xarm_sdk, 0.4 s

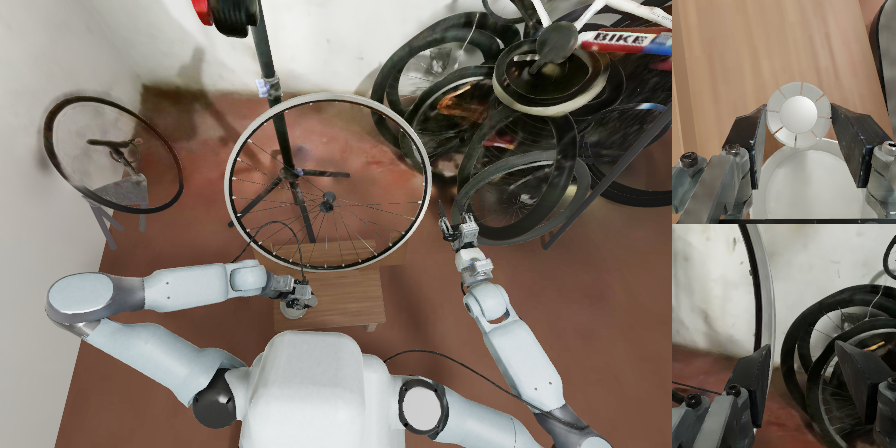R 519 -342 341, 98 22 0, 22 -96 17, 44. L 262 61 59, -2 -53 -85, -100 5 0, 40. Camera 69 -32 1130, 42 2 -91, 5 -100 0
right.set_servo_cartesian([519.2, -342.3, 341.2, 91.2, -80.1, 101.6])
right.set_gripper_position(368)
left.set_servo_cartesian([262.3, 60.7, 59.4, -180.0, -31.8, -92.7])
left.set_gripper_position(335)

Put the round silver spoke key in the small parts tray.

right.set_servo_cartesian([519.2, -342.3, 341.1, 91.0, -80.2, 101.7])
right.set_gripper_position(374)
left.set_servo_cartesian([254.5, 93.3, 59.2, -180.0, -32.2, -92.5])
left.set_gripper_position(0)
